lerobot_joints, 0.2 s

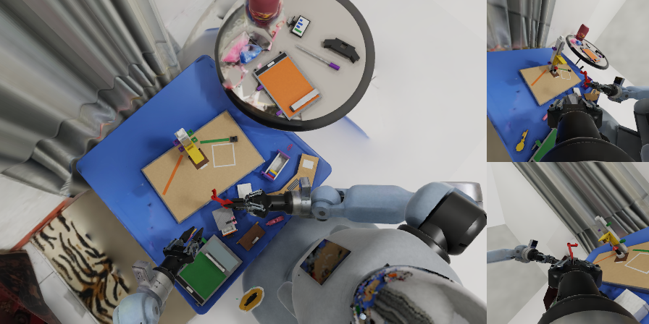R joints -81 63 -6 98 50 20 -23, 335 46 169, 70 70 8, 59 -51 -62, 7. L joints 26 -10 37 -109 -71 23 30, 348 159 169, 16 -74 -65, -72 -54 44, 30. Camera 267 52 1304, 10 -11 -99, -73 -69 0
{"right_j1.pos": -81.2, "right_j2.pos": 63.2, "right_j3.pos": -5.5, "right_j4.pos": 98.4, "right_j5.pos": 49.6, "right_j6.pos": 20.1, "right_j7.pos": -23.3, "right_grip.pos": 7, "left_j1.pos": 25.6, "left_j2.pos": -10.5, "left_j3.pos": 37.2, "left_j4.pos": -109.4, "left_j5.pos": -71.4, "left_j6.pos": 23.5, "left_j7.pos": 30.2, "left_grip.pos": 29}

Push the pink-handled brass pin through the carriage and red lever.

{"right_j1.pos": -81.9, "right_j2.pos": 65.1, "right_j3.pos": -4.3, "right_j4.pos": 96.6, "right_j5.pos": 57.0, "right_j6.pos": 17.3, "right_j7.pos": -25.3, "right_grip.pos": 0, "left_j1.pos": 26.4, "left_j2.pos": -12.8, "left_j3.pos": 38.9, "left_j4.pos": -102.0, "left_j5.pos": -61.4, "left_j6.pos": 15.3, "left_j7.pos": 38.0, "left_grip.pos": 29}
